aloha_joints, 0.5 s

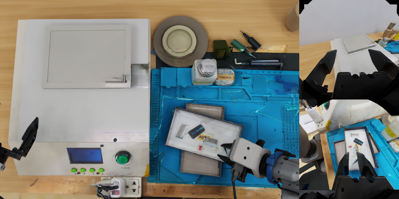R joints 20 -46 -20 -44 18 36 70, 160 -152 81, 28 69 -67, 92 -39 -2, 20. L joints -2 52 71 -38 -32 83 -64, 232 276 230, 90 -36 -26, -36 -93 4, 82. Camera 146 -4 853, 18 3 -98, -1 -100 -3
[-0.035, 0.907, 1.241, -0.664, -0.562, 1.449, -1.111, 1.00, 0.346, -0.809, -0.352, -0.760, 0.307, 0.625, 1.229, 0.24]

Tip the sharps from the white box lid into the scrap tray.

[-0.035, 0.907, 1.241, -0.664, -0.562, 1.449, -1.111, 1.00, 0.361, -0.798, -0.232, -0.811, 0.249, 0.562, 1.202, 0.23]
